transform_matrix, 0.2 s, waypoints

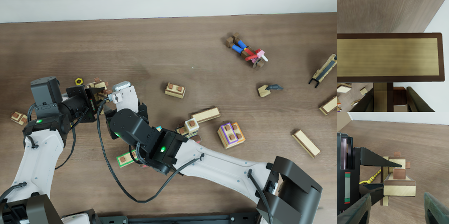R 314 162 202, 74 50 -45, 45 -86 -23, 48. L 370 211 148, 62 -52 -59, 76 24 60, 26. Camera 29 31 896, 35 -1 -94, -3 -100 0
right matrix: 0.500 0.452 0.739 0.314 0.034 -0.863 0.504 0.162 0.865 -0.227 -0.447 0.202; gripper: 0.048
left matrix: 0.172 0.763 0.623 0.370 0.822 0.237 -0.517 0.211 -0.543 0.602 -0.586 0.148; gripper: 0.026

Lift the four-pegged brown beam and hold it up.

right matrix: 0.499 0.451 0.740 0.325 0.031 -0.863 0.504 0.169 0.866 -0.228 -0.444 0.197
left matrix: 0.172 0.763 0.623 0.370 0.822 0.237 -0.517 0.211 -0.543 0.601 -0.586 0.148; gripper: 0.000
